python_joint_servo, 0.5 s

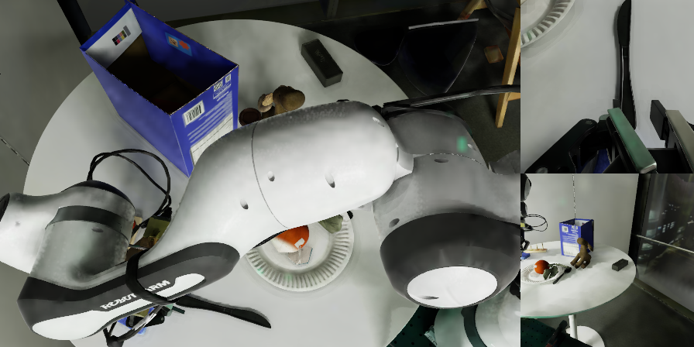R joints 27 43 23 -80 -9 87 14, 400 406 43, -44 -32 -84, -60 80 1, 35. Camera 213 383 798, 34 -29 -89, -64 -77 1
arm.servo_j([0.464, 0.745, 0.402, -1.395, -0.159, 1.523, 0.239])
arm.gripper.move(0.035)

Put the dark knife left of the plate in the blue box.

arm.servo_j([0.433, 0.678, 0.403, -1.596, -0.157, 1.675, 0.248])
